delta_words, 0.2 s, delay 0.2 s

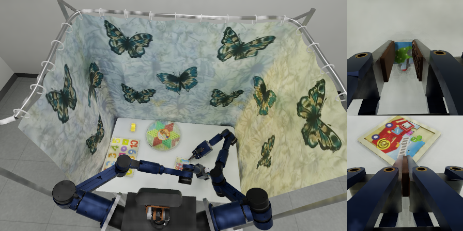R 151 1368 547, -69 64 -34, -44 0 90, 0. L 263 1348 427, 50 86 14, 26 1 -97, 22. Camera 1390, 1 82 57, 100 -2 0

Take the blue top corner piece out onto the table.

R right 2 down 2 near 1 tipright 1 L right 2 down 4 near 2 tipaway 0 close 2
